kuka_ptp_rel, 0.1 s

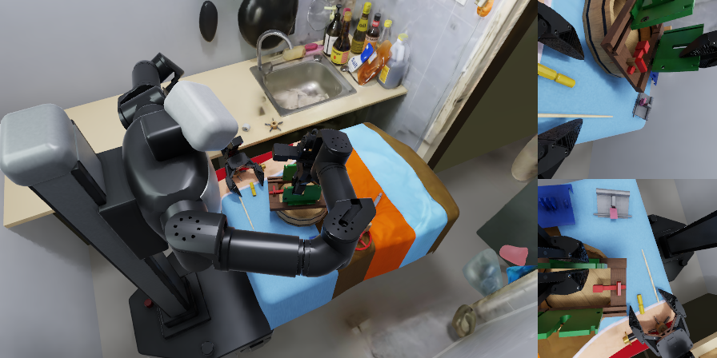R joints -95 -30 100 -102 -13 -1 81, 357 -16 177, -24 9 -97, 34 94 0, 8. L joints 158 103 104 -111 37 -18 -24, 251 113 45, 13 -89 -44, -98 -18 6, 92. Camera 32 -555 1146, 23 53 -82, 92 -40 0

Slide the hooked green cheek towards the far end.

R: PTP_REL {A1 0.07, A2 0.01, A3 0.05, A4 0.05, A5 0.05, A6 -0.05, A7 -0.05}
R: GRIP(0.0)
L: GRIP(92.3)
